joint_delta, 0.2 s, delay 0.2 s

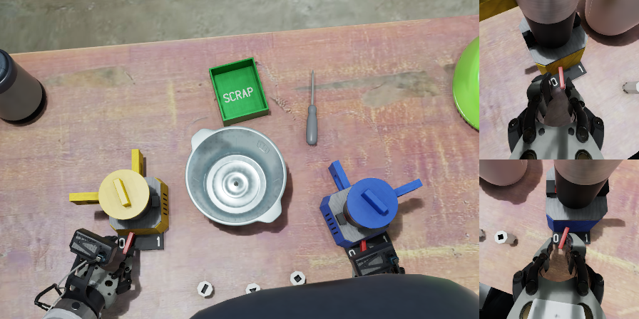R joints -134 -83 90 -113 -93 -11 10, 222 -198 41, 73 22 -64, 29 -96 0, 25. L joints 98 -33 -43 -102 50 15 7, 279 232 41, 70 -37 -62, -47 -88 0, 24. Camera 194 27 1082, 22 -2 -98, -9 -100 0

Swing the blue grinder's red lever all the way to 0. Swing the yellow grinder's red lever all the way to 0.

R490502504489503497501499 L549586481405468534510499
